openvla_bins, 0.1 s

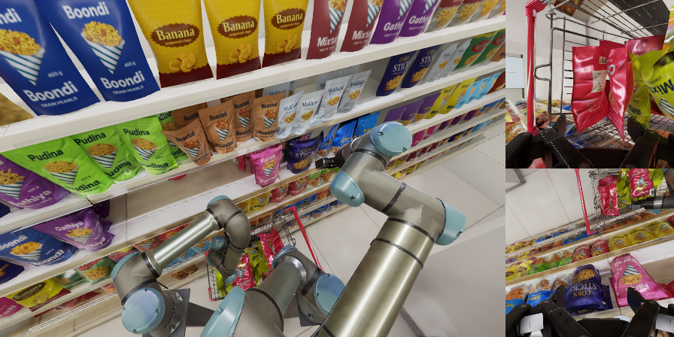R 290 -7 707, -2 18 98, -100 7 -3, 87. L 20 495 1279, 74 24 62, -60 64 47, 87. Camera 972, -2 -63 -77

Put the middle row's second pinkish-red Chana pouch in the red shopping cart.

128 128 128 128 128 128 254 135 128 137 124 122 133 255
